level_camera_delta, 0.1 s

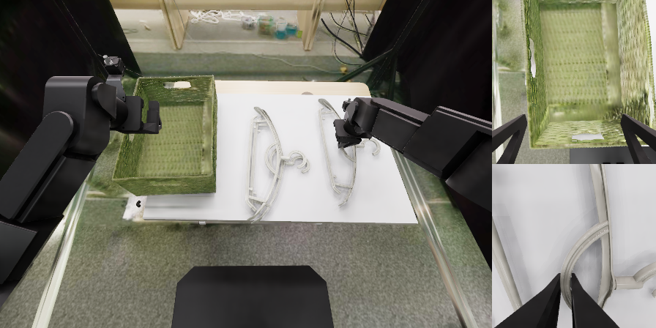R 321 600 419, 1 100 1, 100 -1 -5, 11. L -249 389 327, -1 90 44, 100 0 1, 99. Base. Camera 620, 0 87 50, 100 0 0

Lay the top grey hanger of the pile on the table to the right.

R500500500500500500516 L500500500500500500499
